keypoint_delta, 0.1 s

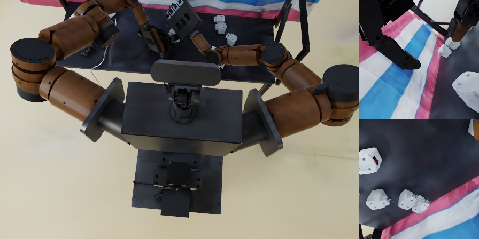R 15 1150 837, 22 87 43, 7 43 -90, 69, tips -95 -70 152, -116 -141 156, -92 -160 152, -37 -90 43, -19 -109 36. L -42 1236 802, 70 29 65, 61 24 -76, 14, tips -99 82 141, -88 103 142, -55 106 136, -37 90 43, -19 110 34. Camera 1281, 1 96 27, 100 -1 0

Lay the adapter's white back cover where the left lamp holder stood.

R498535497502498500526490510t501500500i500500500m500500500r500500500l500500499 L500500500498499503503501496t500500500i499501500m500501500r500500500l500500500
